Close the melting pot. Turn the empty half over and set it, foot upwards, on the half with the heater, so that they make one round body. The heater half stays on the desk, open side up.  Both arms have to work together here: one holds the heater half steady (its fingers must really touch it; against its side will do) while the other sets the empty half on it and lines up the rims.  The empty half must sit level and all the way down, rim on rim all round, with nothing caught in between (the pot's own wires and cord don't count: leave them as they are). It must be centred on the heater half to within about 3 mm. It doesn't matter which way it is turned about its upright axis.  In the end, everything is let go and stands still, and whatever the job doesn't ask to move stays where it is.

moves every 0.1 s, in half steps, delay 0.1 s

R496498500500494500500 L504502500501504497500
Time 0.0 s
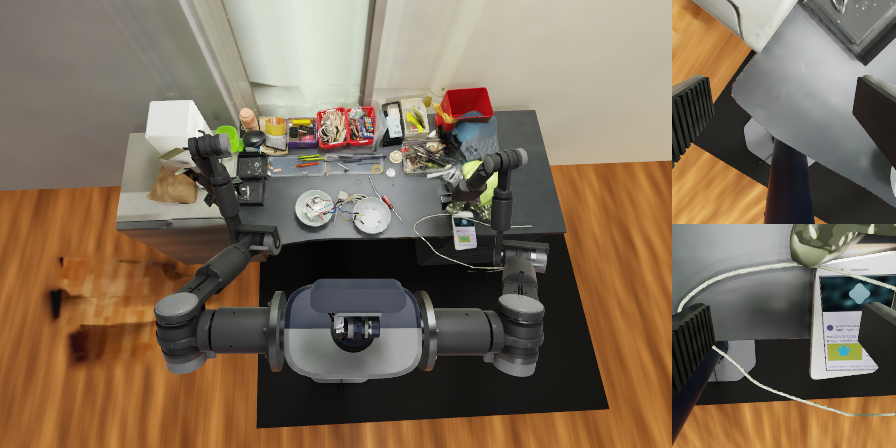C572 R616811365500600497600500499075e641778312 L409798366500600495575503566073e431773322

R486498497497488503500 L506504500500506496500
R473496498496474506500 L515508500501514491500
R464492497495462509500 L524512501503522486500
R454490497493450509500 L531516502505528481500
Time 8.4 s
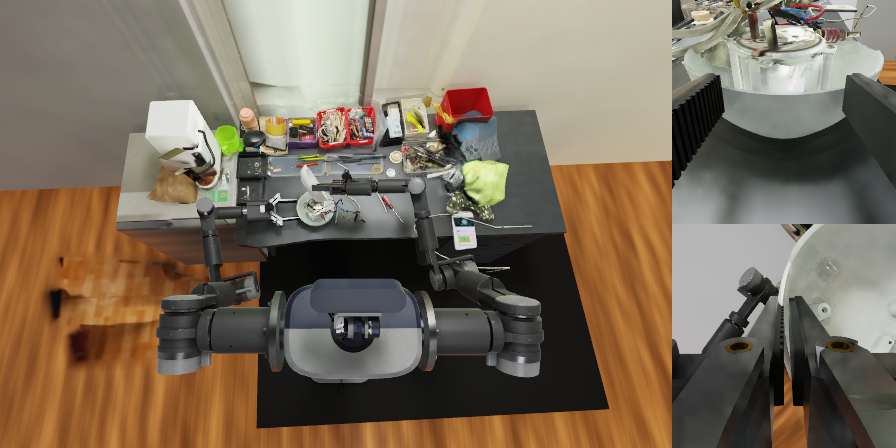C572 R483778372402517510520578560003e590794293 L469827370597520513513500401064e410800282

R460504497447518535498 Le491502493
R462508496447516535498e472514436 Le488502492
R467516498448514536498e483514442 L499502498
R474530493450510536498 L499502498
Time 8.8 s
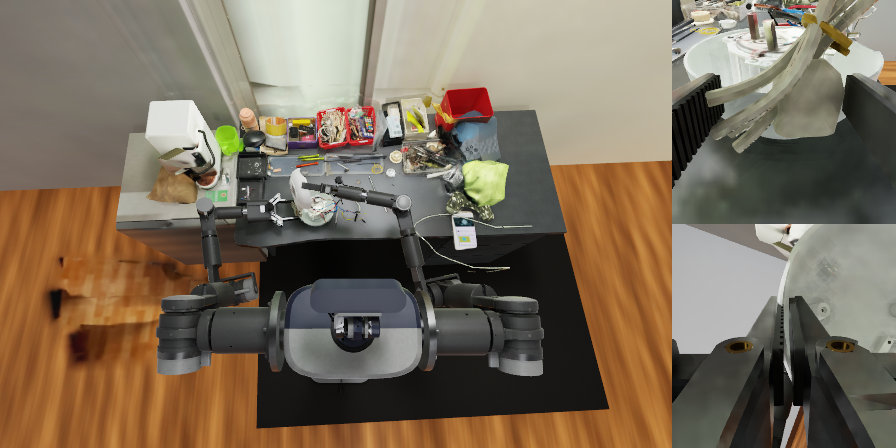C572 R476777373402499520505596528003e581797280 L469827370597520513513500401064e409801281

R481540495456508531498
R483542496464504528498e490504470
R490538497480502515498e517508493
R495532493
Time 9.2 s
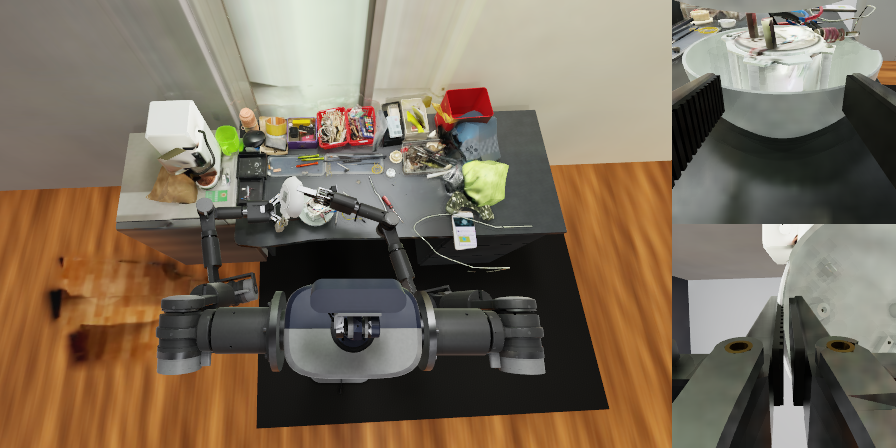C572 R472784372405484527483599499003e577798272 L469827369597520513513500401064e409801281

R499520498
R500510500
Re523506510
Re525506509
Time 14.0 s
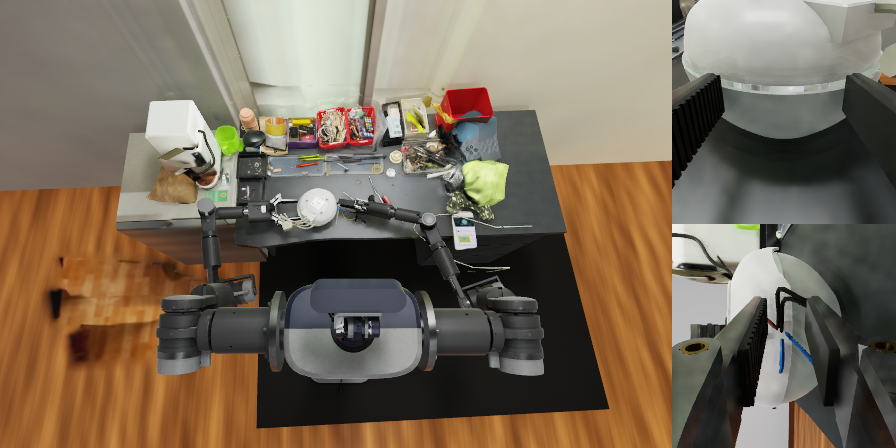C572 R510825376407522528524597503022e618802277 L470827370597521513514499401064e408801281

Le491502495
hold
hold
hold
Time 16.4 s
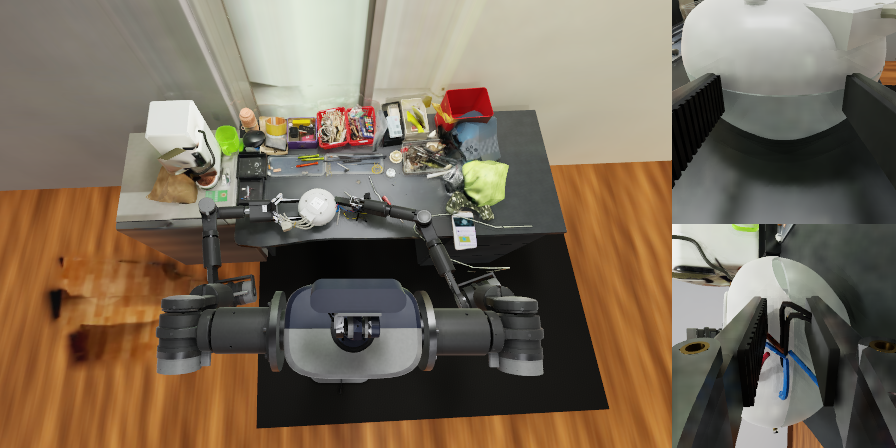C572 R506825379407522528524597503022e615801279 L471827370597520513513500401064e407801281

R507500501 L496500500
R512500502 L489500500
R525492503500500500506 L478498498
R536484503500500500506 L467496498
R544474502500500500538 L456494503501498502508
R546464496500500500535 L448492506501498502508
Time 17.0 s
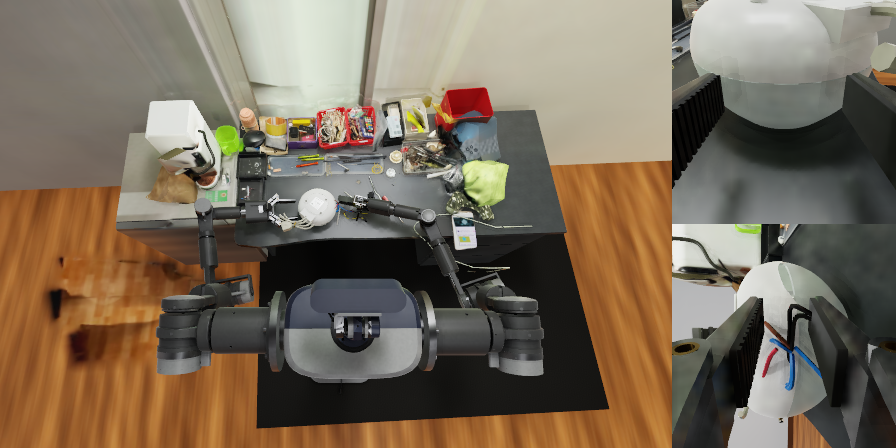C572 R511821379406522528524597503037e620801279 L465826370597520514514500401065e404800281

R541466494501500497537 L454490508500500500509
R532470493501500497519 L463490509500500500506
R520478496502500499511 L475492508500500500505
R512486497 L485496506
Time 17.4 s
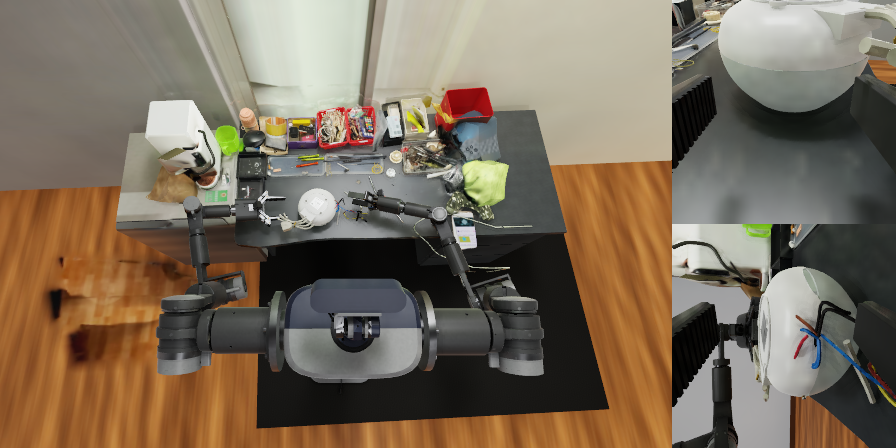C572 R518815378407522528524597503072e626800278 L458824371597520514514499401071e399799283

R508496499 L493498503
hold
hold
hold
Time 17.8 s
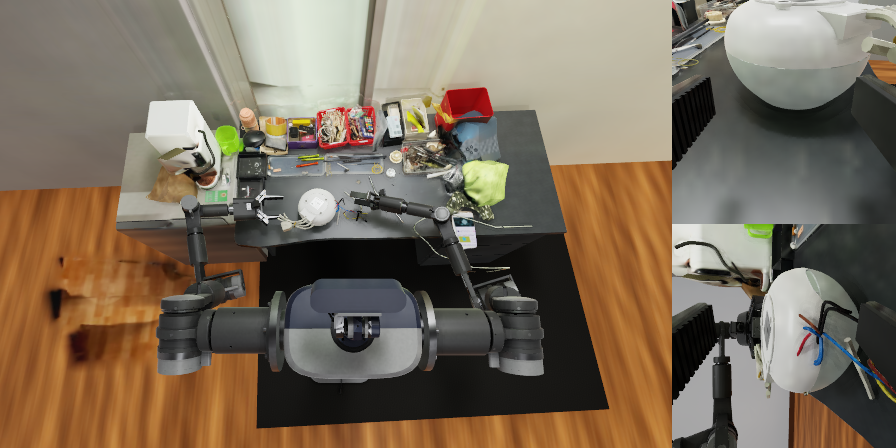C572 R519814378407522528524597504073e627800278 L457824371597520514514499401072e398798283

hold
hold
hold
hold
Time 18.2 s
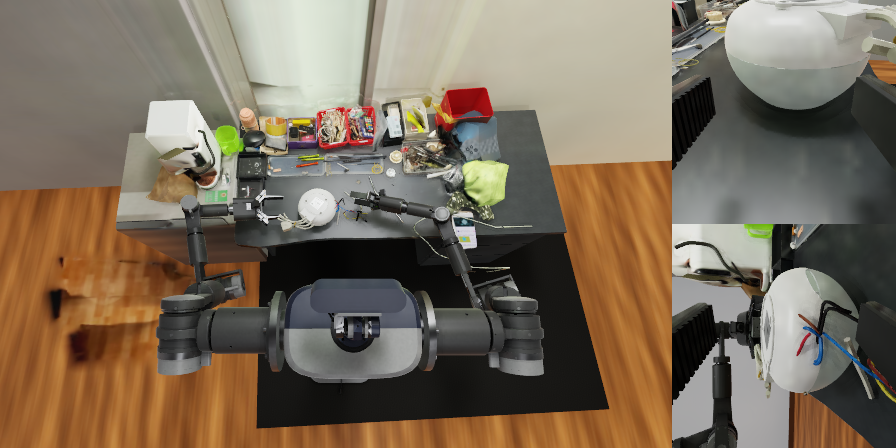C572 R519814378407522528524597504073e627800278 L457824371597520514514499401072e398798283

hold
hold
hold
hold
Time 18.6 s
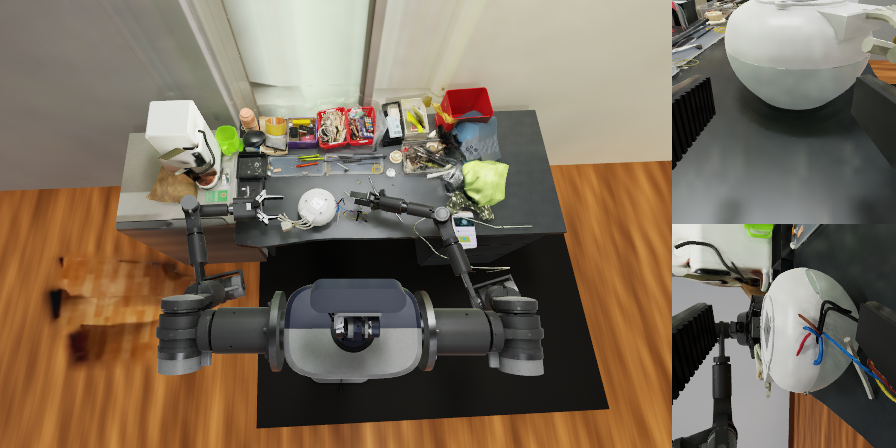C572 R519814378407522528524597504073e627800278 L457824371597520514514499401072e398798283

hold
hold
hold
hold
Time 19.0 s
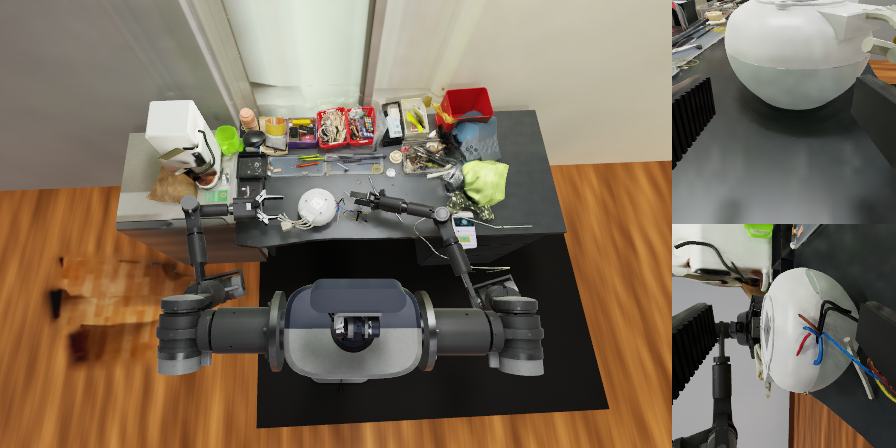C572 R519814378407522528524597504073e627800278 L457824371597520514514499401072e398798283

done
